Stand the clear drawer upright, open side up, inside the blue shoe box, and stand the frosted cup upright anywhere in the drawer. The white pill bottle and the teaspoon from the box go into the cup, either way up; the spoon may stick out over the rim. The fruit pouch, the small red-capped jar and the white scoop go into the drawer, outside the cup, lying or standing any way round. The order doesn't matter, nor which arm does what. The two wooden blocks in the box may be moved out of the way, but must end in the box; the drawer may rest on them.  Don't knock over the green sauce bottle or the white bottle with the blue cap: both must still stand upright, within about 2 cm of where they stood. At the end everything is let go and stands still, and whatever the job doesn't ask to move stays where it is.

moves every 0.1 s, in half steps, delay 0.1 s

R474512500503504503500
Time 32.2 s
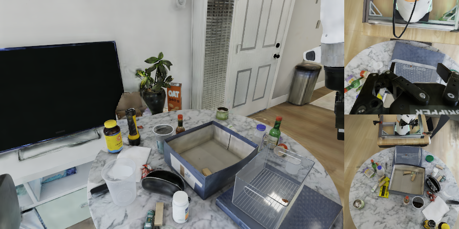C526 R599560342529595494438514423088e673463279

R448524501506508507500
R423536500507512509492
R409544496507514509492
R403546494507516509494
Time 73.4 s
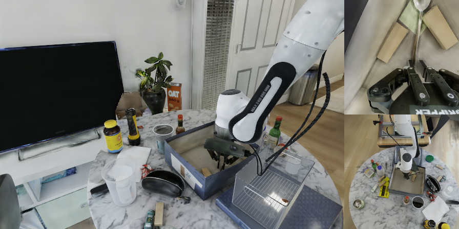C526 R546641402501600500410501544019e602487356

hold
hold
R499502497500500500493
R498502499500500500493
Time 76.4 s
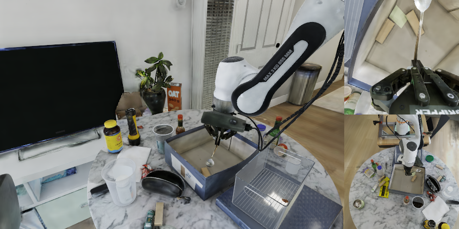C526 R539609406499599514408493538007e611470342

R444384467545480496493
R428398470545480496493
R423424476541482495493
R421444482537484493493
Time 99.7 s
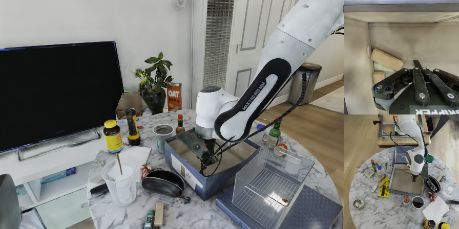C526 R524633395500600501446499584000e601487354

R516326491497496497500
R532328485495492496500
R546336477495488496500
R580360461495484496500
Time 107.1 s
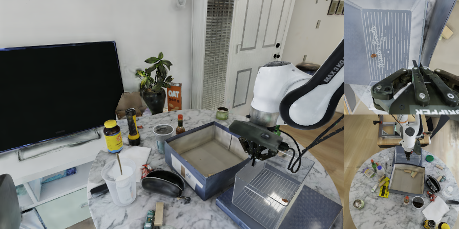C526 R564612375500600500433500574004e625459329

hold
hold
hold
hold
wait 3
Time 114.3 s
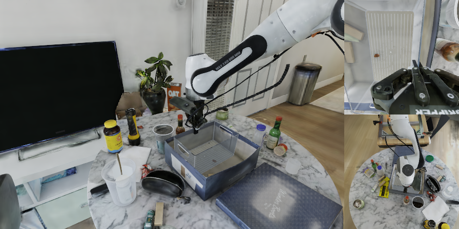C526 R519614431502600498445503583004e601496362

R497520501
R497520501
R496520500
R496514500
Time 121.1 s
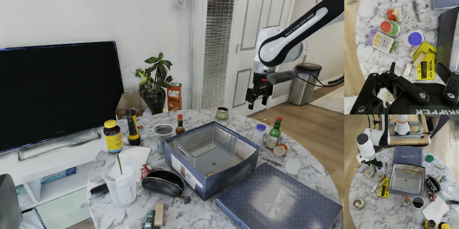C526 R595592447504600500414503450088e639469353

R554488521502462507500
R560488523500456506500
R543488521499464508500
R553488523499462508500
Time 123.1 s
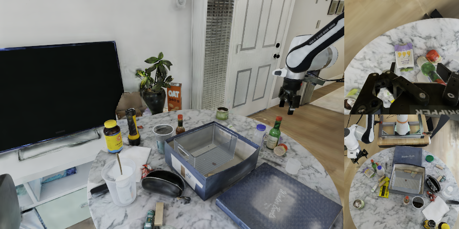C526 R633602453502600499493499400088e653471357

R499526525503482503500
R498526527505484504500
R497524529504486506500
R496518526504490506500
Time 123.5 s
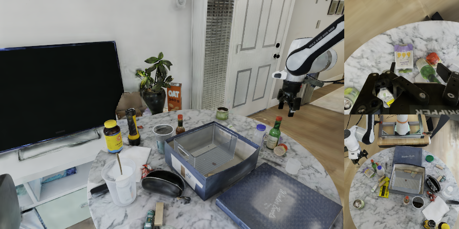C526 R633604453502600499500499400088e653472358

R499512525502492505500
R498508527503494503500
R498506527505496504500
R498504527505496504500
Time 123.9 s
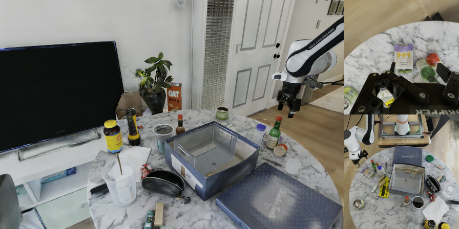C526 R633606454502600499502499400088e654473359

R499504525502496505500
R499504519
R499504514
R497502507
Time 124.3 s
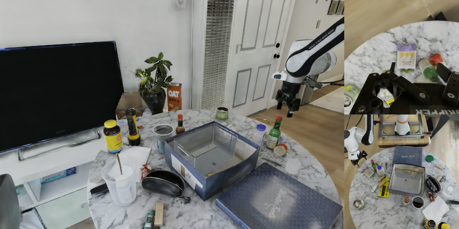C526 R634606456500600501504501400088e655474360

hold
R497498497
R500498496
R500498494
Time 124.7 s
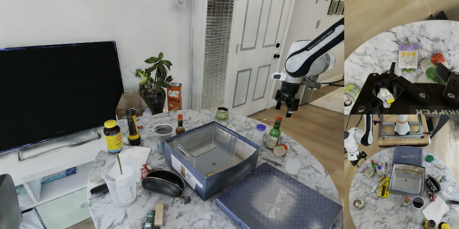C526 R633607457499600501504501400088e655475361

R502498494
R502498494
R502498494
R502498494
R502498494
R500522496499500502500
R497546497500500506500
R494574498498498510500
R492596503500498515500
R490604509502498516500
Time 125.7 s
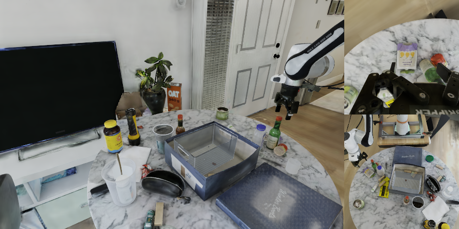C526 R633611456498600499505499400088e656477363

R489608513502498518500
R489604517503498519500
R489582522503498514500
R489566522504500512500
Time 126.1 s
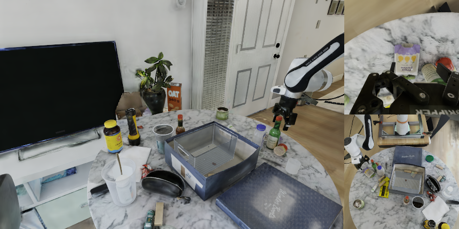C526 R632626455490600498506498400088e660485369

R489554522503500508500
R487548521504500506500
R488546519505500504500
R491536518
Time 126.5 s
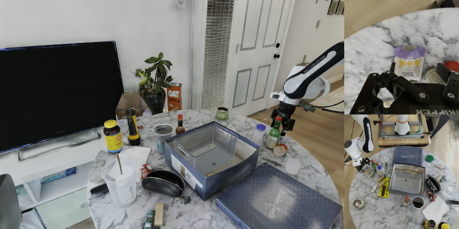C526 R631633455487599497506498400088e662491373

R493536517
R493534517
R496534516
R496528516
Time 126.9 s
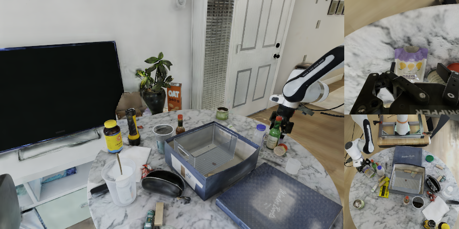C526 R630637456485599497506498400088e663493375

R494528515
R496528516505498498500
R496530516505498498500
R496532516505498498500
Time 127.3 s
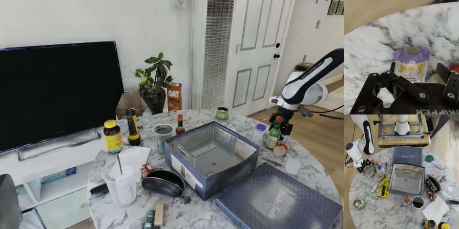C526 R630640456485599497505498400088e663495376

R496526516505498498500
R496520516506498496500
R498516516506498496500
R499512514506498496500
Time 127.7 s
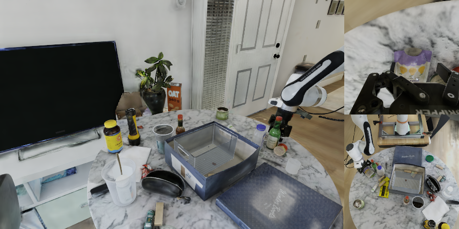C526 R629642456484599497505498400088e663497377

R499512514506498496500
R501512513505498498500
R500512511
R499508508
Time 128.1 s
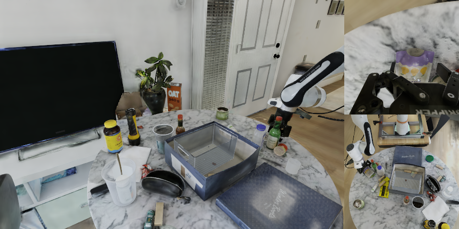C526 R629642457485599499507500400088e662497377

R498506506
R499502502
hold
hold
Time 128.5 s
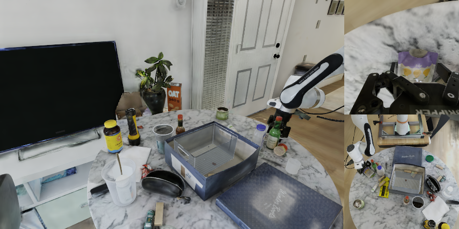C526 R629644458486599500507501400088e662498378

hold
hold
hold
hold
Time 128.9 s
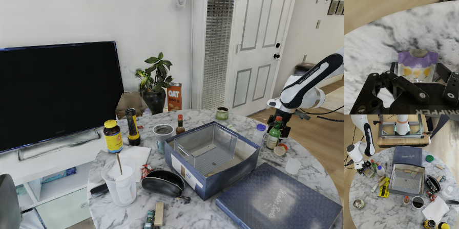C526 R629644458486599500507501400088e662498378

R501498498500500500460
R501498498500500500460
R501498498500500500460
R501498498500500500460
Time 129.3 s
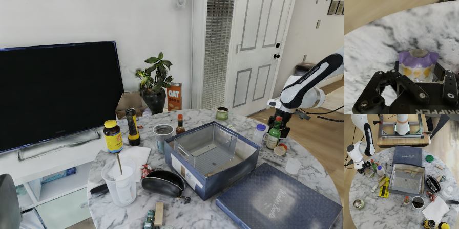C526 R629643458486599500506501400070e662498378

R500500496498500499460
R500500496498500499460
R500500496498500499460
hold
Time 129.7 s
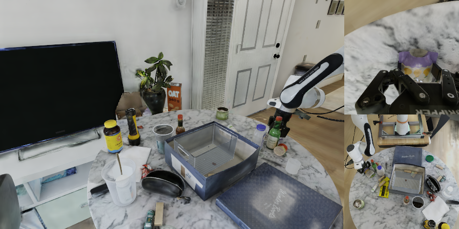C526 R629643458486599500506501400064e662498378

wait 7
R501470498
R501440498
R500392500
R499350502
R501322496
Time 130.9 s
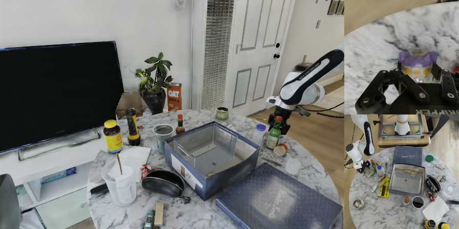C526 R629637458487599498507499400064e661494376

R506360490
R506362485
R503362482
R500346485502502505490
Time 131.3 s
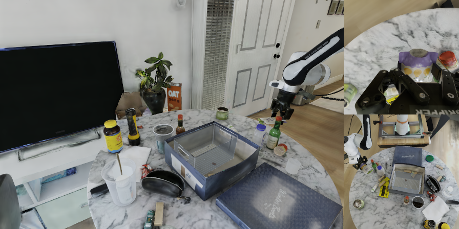C526 R629616459488599499506499400064e660482367

R472348474501516503490
R443358458502528501490
R421402445500532500490
R410440439500532500490
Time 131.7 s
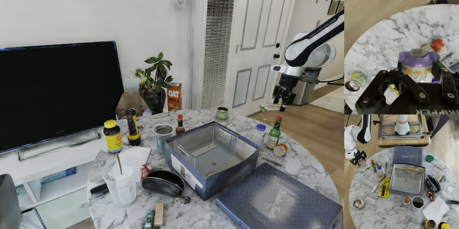C526 R624597457488599500498499400064e657473358

R411468441499532497490
R435484457500526500490
R435490464502526501490
R433494469504526501490
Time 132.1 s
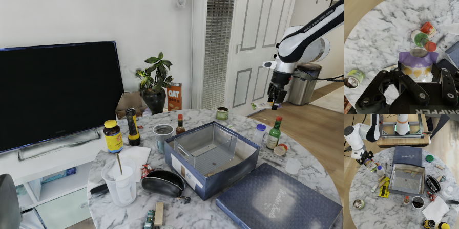C526 R611592449491600499484497401064e650468352

R423496467506530502490
R434496476506524502490
R432496475506524500490
R432496475506526500490
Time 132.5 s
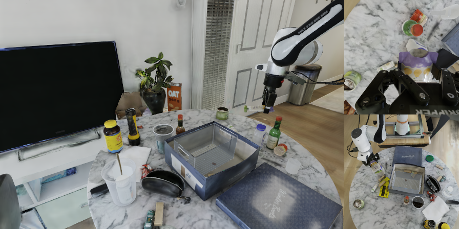C526 R600594443492600498472496404064e646467351

R425498472507528498490
R441496481507522498490
R437498479507522498490
R435498481507524498490
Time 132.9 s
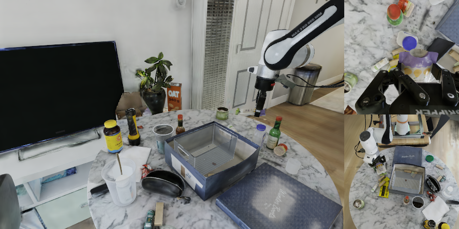C526 R589595437494600498460495409064e642467351

R427500478507528498490
R440498483509522499490e468496488
R435500481508522501490e468498489
R433502480506524500490
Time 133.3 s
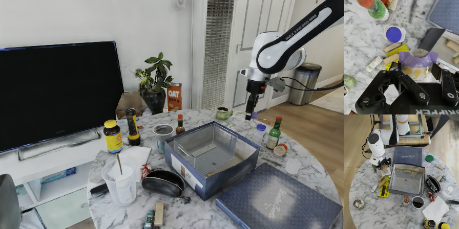C526 R579596432496600498449496414064e638467350

R423502476506526500490
R435500485506522500490
R430502485506522500490
R426506486504524500490
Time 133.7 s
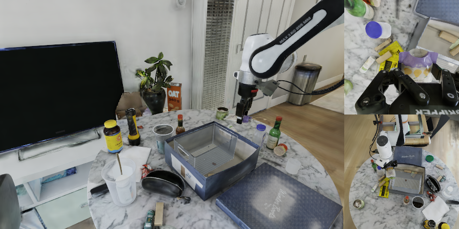C526 R569597426498600499439498421064e633467349

R416508484504526501490
R426508490504522501490
R422510491501522503490
R423510493502522501490
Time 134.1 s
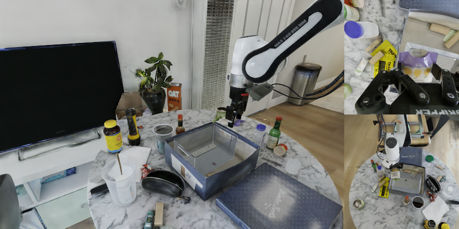C526 R559598420500600500430500429064e629468349

R425510494502522501490
R431508494500518500490
R443506497499514502490
R454504503499512502490
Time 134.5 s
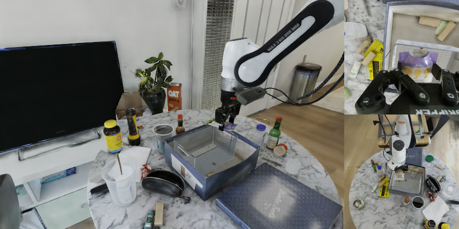C526 R549600416500600501423501437064e625470350

R461504506500510500490
R467504508500510500490
R469502507500508500490
R469502507499506502490
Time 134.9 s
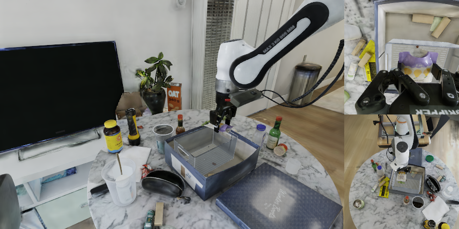C526 R545601414501600501419501441064e622471351

R471502508499506502490
R471502508
R474500507500504500490
R479500509
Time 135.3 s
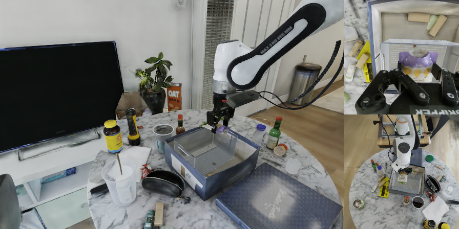C526 R542601413501600500418501443064e621472351

R482500512
R486498514
R488498515
R490498515
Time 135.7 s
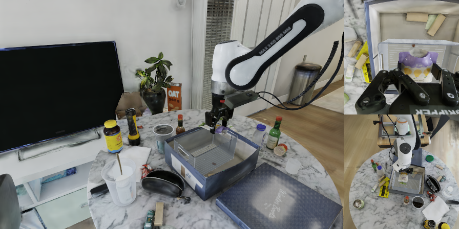C526 R541601413501600500417501444064e621472352

R489498513
R489500511
R493500508
R496502505
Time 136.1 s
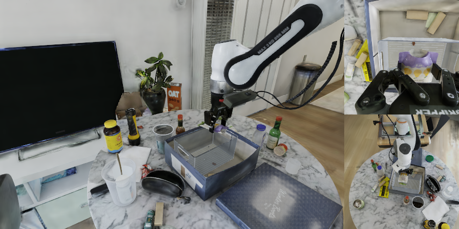C526 R540601414501600501417501444064e620473352

hold
hold
hold
hold
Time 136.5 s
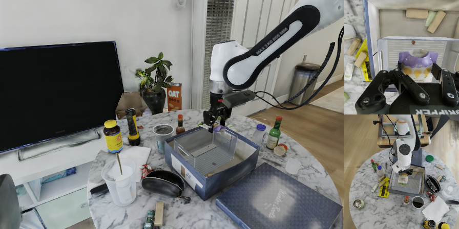C526 R540601415501600500417501444064e620474353

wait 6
R501522498
R501546498
R501574498
R496596499
R491582501
R489586500500506504490
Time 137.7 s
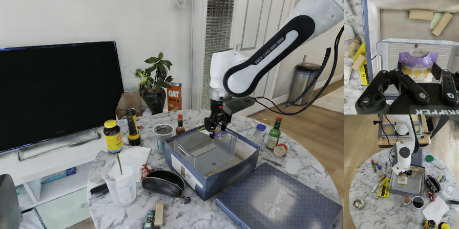C526 R541610414503600500418502442064e618477356

R486588503502506505490
R485568505502506505490
R483572506502506507490
R483570506502506507490
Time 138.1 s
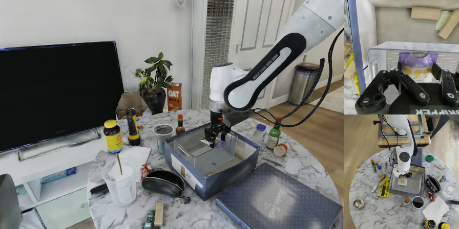C526 R542621414503600499418502443064e615482360

R483566506502504505490
R483562506502504505490
R481554505502506505490
R483546506502506505490
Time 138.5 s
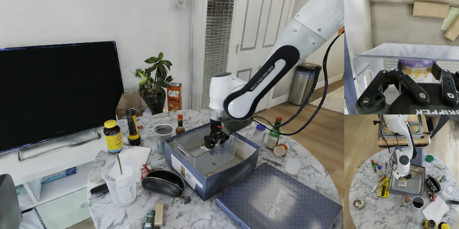C526 R542630414503600499418502442064e613487364

R483534506502506505490
R484528507502506505490
R485524505504506506490
R485526505504506506490
